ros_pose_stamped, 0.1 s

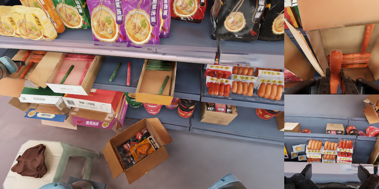R 379 -360 426, 49 1 -87, -3 100 0, 88. L 561 832 150, 69 -12 -71, 16 99 0, 18. Camera 80 2 745, 51 17 -84, 18 -98 -9
right_pose: {position: {x: 0.3790, y: -0.3599, z: 0.4260}, orientation: {x: -0.013, y: 0.967, z: 0.004, w: 0.253}}
right_gripper: {position: 0.0876}
left_pose: {position: {x: 0.5610, y: 0.8317, z: 0.1499}, orientation: {x: 0.074, y: 0.922, z: -0.032, w: 0.379}}
left_gripper: {position: 0.0178}

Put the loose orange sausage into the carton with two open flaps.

left_pose: {position: {x: 0.5643, y: 0.8664, z: 0.1109}, orientation: {x: 0.073, y: 0.937, z: -0.035, w: 0.338}}
left_gripper: {position: 0.0073}
